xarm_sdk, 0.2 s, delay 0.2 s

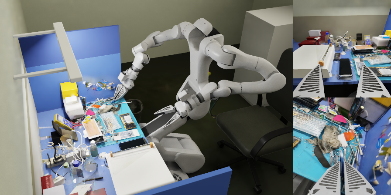R 484 -227 29, 58 1 -82, 36 -90 24, 8. L 360 261 162, 92 0 -39, -1 -100 -1, 119. Camera 888 1482 1228, -28 -77 -56, -94 34 0
right.set_servo_cartesian([484.5, -226.5, 28.6, 163.5, -31.5, 30.8])
right.set_gripper_position(56)
left.set_servo_cartesian([359.6, 261.1, 161.9, -178.0, -67.0, -2.3])
left.set_gripper_position(841)

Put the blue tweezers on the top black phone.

right.set_servo_cartesian([487.4, -201.2, 81.4, 164.3, -32.8, 30.5])
right.set_gripper_position(0)
